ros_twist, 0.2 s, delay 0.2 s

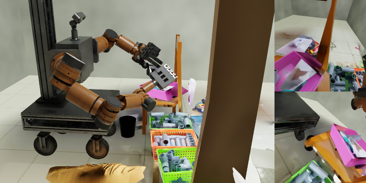R 516 -41 439, -40 79 -47, -92 -37 16, 28, tips -95 -77 146, -99 -117 146, -63 -119 142, -37 -90 43, -19 -109 35. L 512 -14 493, 66 -2 -75, 58 -63 52, 28, tips -96 75 148, -97 117 149, -63 118 142, -36 90 43, -18 109 35. Camera 568 -1835 973, -10 93 -34, 99 11 0

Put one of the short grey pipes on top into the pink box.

right_twist: {linear: {x: 0.000, y: 0.000, z: 0.000}, angular: {x: 0.00, y: 0.00, z: 0.00}}
right_gripper: {position: 0.058}
right_thumb: {thumb_x: 0.002, thumb_y: 0.011, thumb_z: 0.011}
right_index: {index_x: -0.050, index_y: -0.070, index_z: 0.028}
right_middle: {middle_x: -0.076, middle_y: -0.116, middle_z: 0.045}
right_ring: {ring_x: 0.000, ring_y: 0.000, ring_z: 0.000}
right_little: {little_x: 0.000, little_y: 0.000, little_z: 0.000}
left_twist: {linear: {x: 0.000, y: 0.000, z: 0.000}, angular: {x: 0.00, y: 0.00, z: 0.00}}
left_gripper: {position: 0.026}
left_thumb: {thumb_x: 0.000, thumb_y: 0.000, thumb_z: 0.000}
left_index: {index_x: 0.000, index_y: 0.000, index_z: 0.000}
left_middle: {middle_x: 0.000, middle_y: 0.000, middle_z: 0.000}
left_ring: {ring_x: 0.000, ring_y: 0.000, ring_z: 0.000}
left_little: {little_x: 0.000, little_y: 0.000, little_z: 0.000}
